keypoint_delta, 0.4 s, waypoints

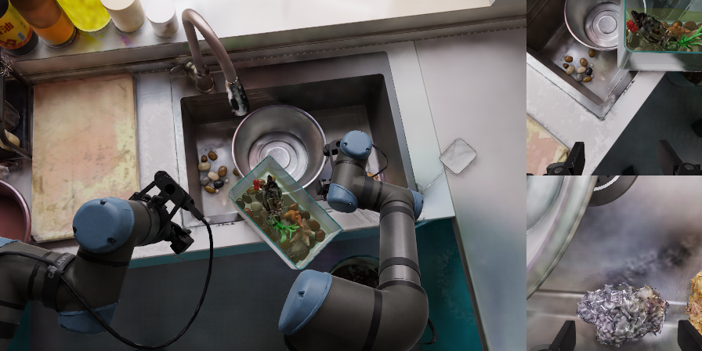R 230 1354 299, 1 99 -15, 98 2 22, 88. L -182 922 141, 16 97 16, 72 0 -70, 68. Camera 1216, 0 97 25, 100 0 0

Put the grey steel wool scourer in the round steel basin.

R500502494500502504503499490 L500500500497500503503500497
